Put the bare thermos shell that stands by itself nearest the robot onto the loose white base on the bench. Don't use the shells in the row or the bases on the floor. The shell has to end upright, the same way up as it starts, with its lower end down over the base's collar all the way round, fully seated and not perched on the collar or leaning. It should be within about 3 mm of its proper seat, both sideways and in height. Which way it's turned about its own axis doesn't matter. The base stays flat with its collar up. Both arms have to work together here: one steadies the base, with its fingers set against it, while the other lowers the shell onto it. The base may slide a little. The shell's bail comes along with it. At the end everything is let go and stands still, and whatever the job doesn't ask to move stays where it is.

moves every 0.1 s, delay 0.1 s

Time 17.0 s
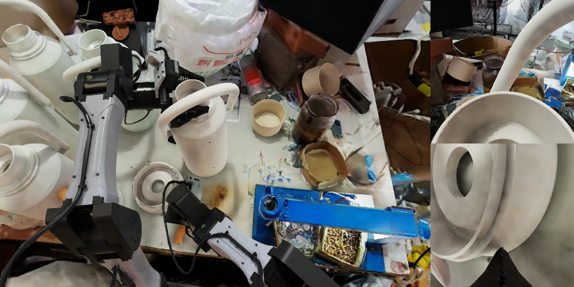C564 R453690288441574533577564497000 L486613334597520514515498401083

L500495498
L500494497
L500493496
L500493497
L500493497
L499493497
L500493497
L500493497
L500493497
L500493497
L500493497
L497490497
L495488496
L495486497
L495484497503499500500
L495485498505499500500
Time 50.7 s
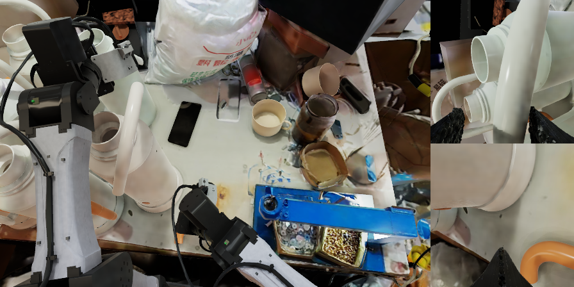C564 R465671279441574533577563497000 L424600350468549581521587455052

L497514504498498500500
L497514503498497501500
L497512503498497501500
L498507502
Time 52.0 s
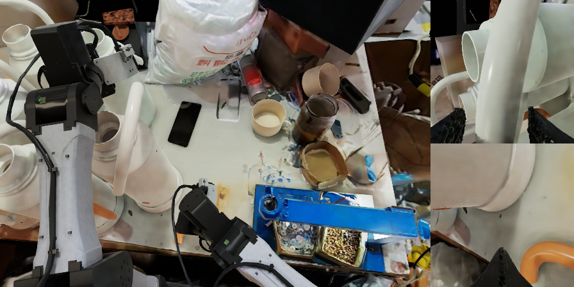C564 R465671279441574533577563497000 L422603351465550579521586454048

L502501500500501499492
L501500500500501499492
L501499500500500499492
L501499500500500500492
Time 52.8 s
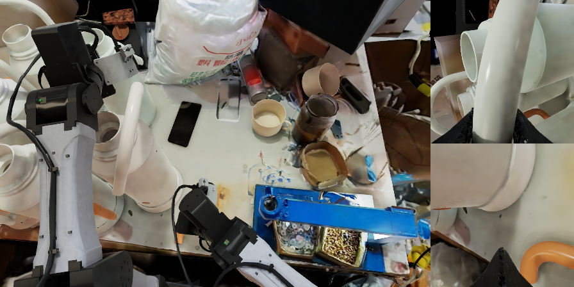C564 R465671279441574533577563497000 L422604351465551579522586454025

L500499500500500500492
L500499500500500500492
L500499500500500500492
L500498499500500500493
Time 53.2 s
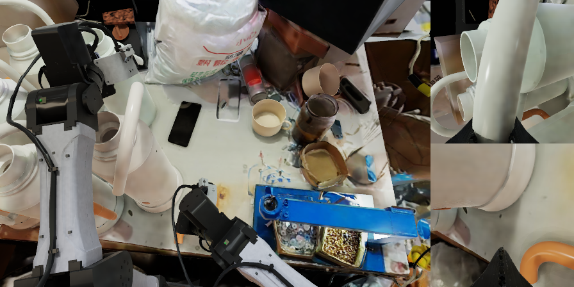C564 R465671279441574533577563497000 L422604351465551579522586454015

L500498499500500500494
L500499500500500500494
L500499500500500500495
L500499499500500500495
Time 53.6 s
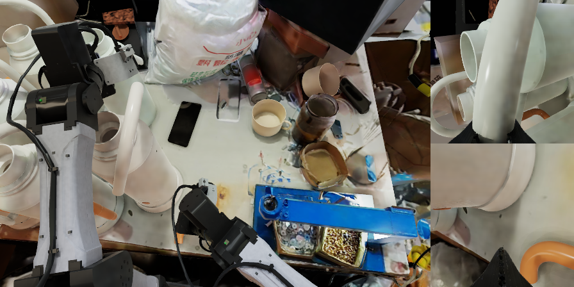C564 R465671279441574533577563497000 L422604351465551579522586454013

L501501497498500499506
L502504495496500499500
L503504494494500498500
L503504493493500498500
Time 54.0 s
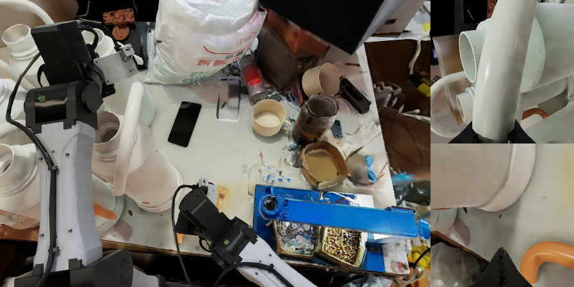C564 R465671279441574533577563497000 L422604350465553578522585452013

L504503494493500497500
L505502493493500497500
L506500493494500497500
L507499493494500497500
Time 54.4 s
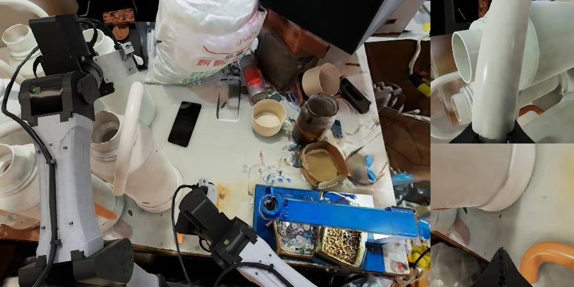C564 R465671279441574533577563497000 L422604350466558574523581447013

L507498493495500497500
L506496494496500497500
L506495494496500497500
L506494495497500497500
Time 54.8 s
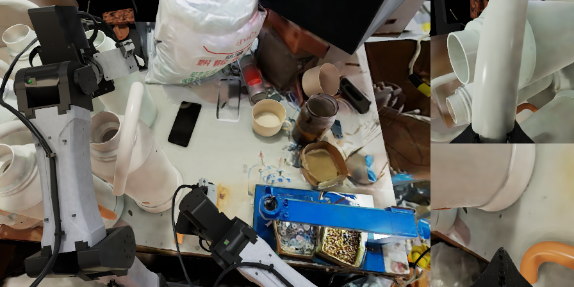C564 R465671279441574533577563497000 L423604350467562571524578442013

L506493496498500497500
L506492497
L505490500502500498500
L505488502504501499500
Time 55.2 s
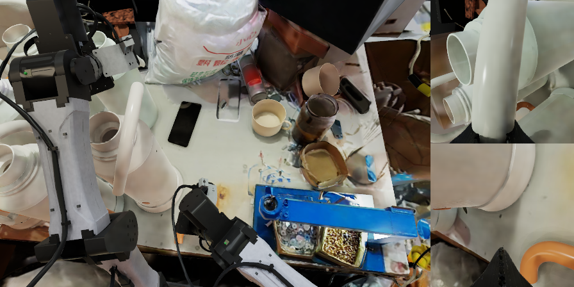C564 R465671279441574533577563497000 L424603350467565568526576440012

L504488502505501499500
L504488502505501499500
L504488502505501499500
L504488502505501499500
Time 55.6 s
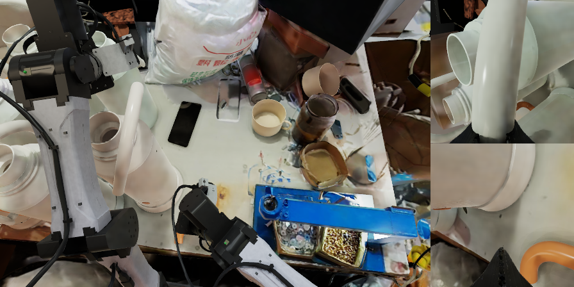C564 R465671279441574533577563497000 L424603350467565568526576440012

L504488502505501499500
L504488501505501499500
L504489502505501499500
L503489502505500499500
L503489502505500499500
L503489502505500499500
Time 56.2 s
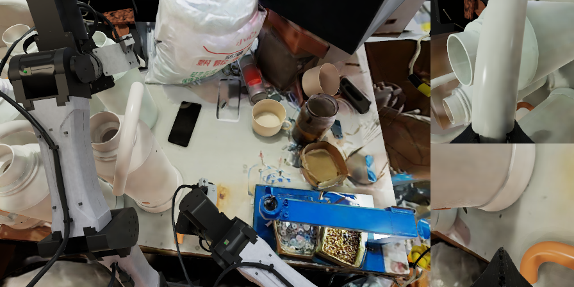C564 R465671279441574533577563497000 L424603350468565568526576440012

L502490501504500500500
L500490501504500500500
L500491501504500500500
L499492501503500501500
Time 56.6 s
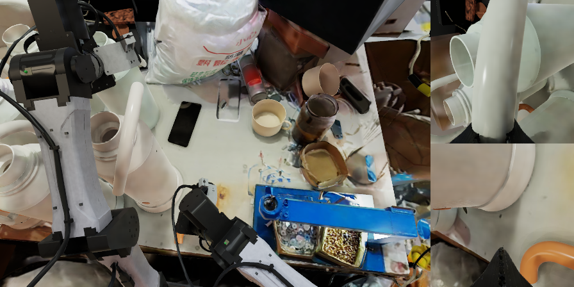C564 R465671279441574533577563497000 L425602350468565569527576441012

L499493500
L498494500
L498494499
L498494499
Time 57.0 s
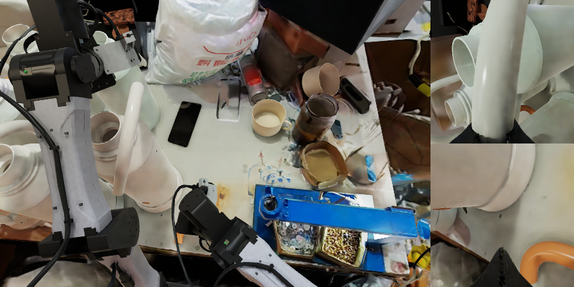C564 R465671279441574533577563497000 L425602350469564570527577442012

L498495499
L498495499
L498497498
L498499497
L498501496
L498502495
L497502496500500501540
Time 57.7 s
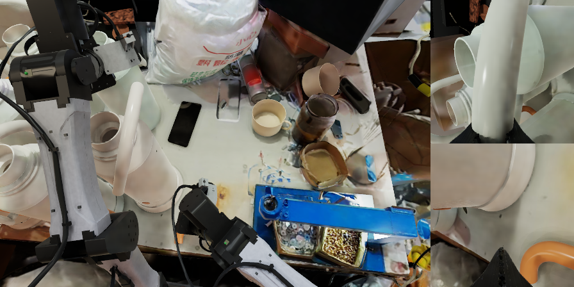C564 R465671279441574533577563497000 L425602350469563571527578443012

L497502497500500501540
L497509495496500501530
L497524495491500500509
L497533496487500500505
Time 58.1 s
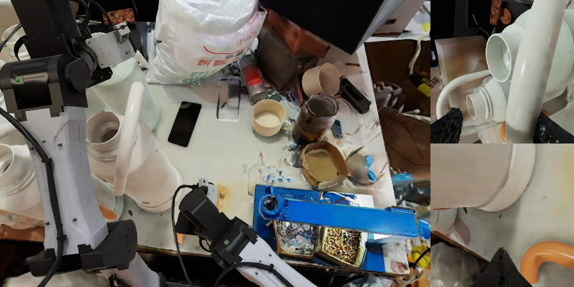C564 R465671279441574533577563497000 L425593351468553578525585453059

L497536496486500499500
L498533495486500499500
L499532495487500499500
L502525492488500500500
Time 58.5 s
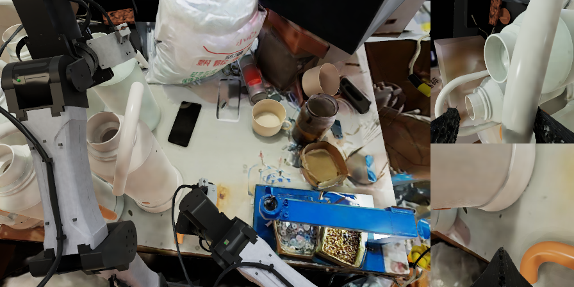C564 R465671279441574533577563497000 L425595350468556577526583450059

L504517489491500500500
L505502482495500500500
L505492475498499500500
L505484471
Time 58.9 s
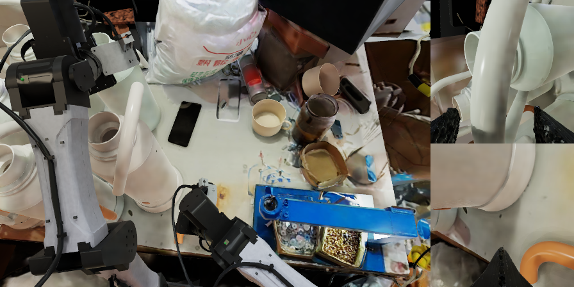C564 R465671279441574533577563497000 L426600348469561572526579444059

L504478469
L503482476
L503489483
L502493489
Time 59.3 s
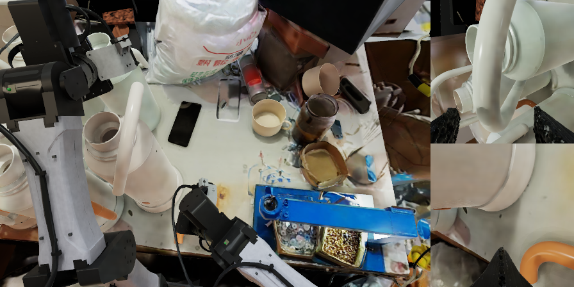C564 R465671279441574533577563497000 L426596343469560573526580445059

L502495491
L502495491
L502494491
L501493492
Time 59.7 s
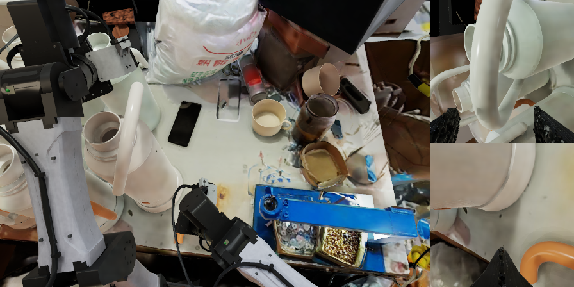C564 R465671279441574533577563497000 L427596342469561572526579444059

L501493493
L500493496
L500494498
L500495500
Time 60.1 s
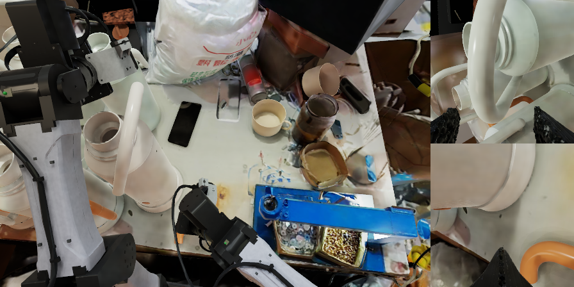C564 R465671279441574533577563497000 L427595340468561572526579444059

L500497500
L500498501
hold
hold
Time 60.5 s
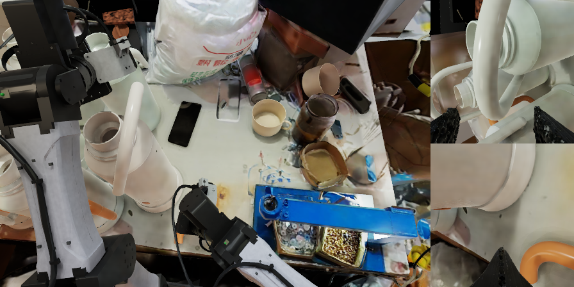C564 R465671279441574533577563497000 L427594340468561573526579445059

hold
hold
hold
hold
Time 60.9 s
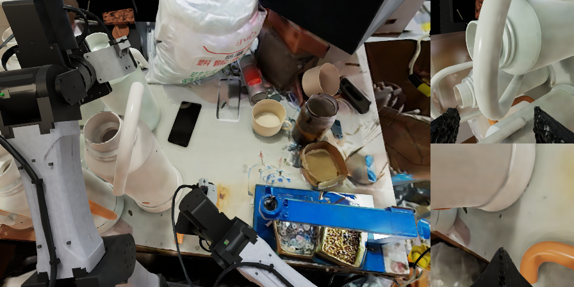C564 R465671279441574533577563497000 L427594340468561573526580445059

hold
hold
hold
hold
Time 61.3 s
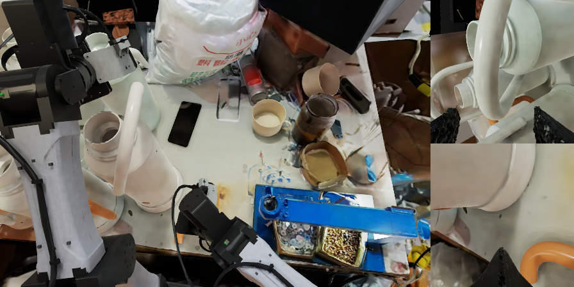C564 R465671279441574533577563497000 L427594340468561573526580445059

hold
hold
hold
hold
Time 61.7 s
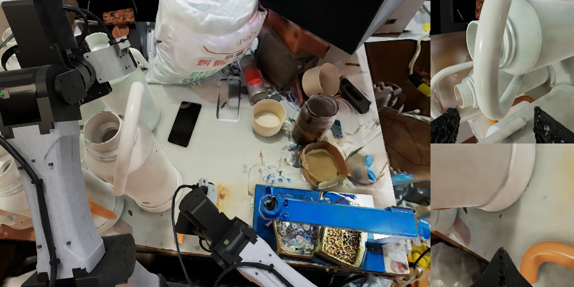C564 R465671279441574533577563497000 L427594340468561573526580445059

done
